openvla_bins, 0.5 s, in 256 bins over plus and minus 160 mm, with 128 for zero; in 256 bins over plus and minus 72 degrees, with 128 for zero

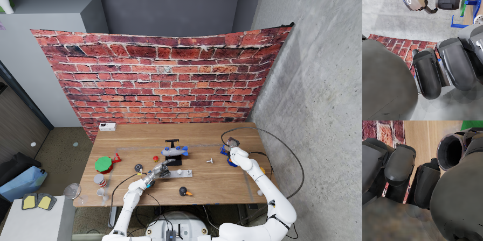R 395 204 1326, 76 14 63, 38 69 -61, 44, tips -69 -137 230, -66 -195 230, -30 -140 134, -6 -137 140, 10 -146 127. L -68 308 1237, 84 -18 -51, 48 -20 86, 92, tips -73 119 218, -76 230 216, -28 154 120, -7 157 116, 12 162 110. Camera 1339, -1 -65 -76

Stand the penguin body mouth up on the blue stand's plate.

148 127 132 132 135 126 0 128 128 128 128 128 128 128 128 128 128 128 128 128 128 128 128 128 128 128 128 128 255 128 128 128 128 128 128 128 128 128 128 128 128 128 128 128
